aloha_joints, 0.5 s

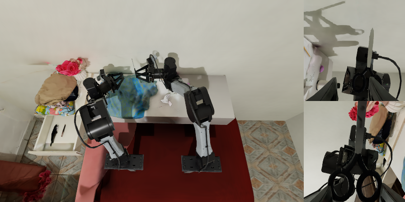R joints 23 127 87 40 -71 79, 432 145 331, -6 100 0, 18 1 -98, 51. L joints 26 104 49 48 72 -85, 430 242 309, 69 -72 -3, 4 -1 100, 35. Camera -106 47 1062, 46 2 -89, 3 -100 -1
[0.460, 1.816, 0.863, 0.844, 1.261, -1.484, 0.36, 0.399, 2.215, 1.522, 0.690, -1.230, 1.383, 0.52]

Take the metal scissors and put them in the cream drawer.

[0.422, 1.838, 0.912, 0.909, 1.239, -1.569, 0.37, 0.439, 2.305, 1.600, 0.753, -1.238, 1.530, 0.47]
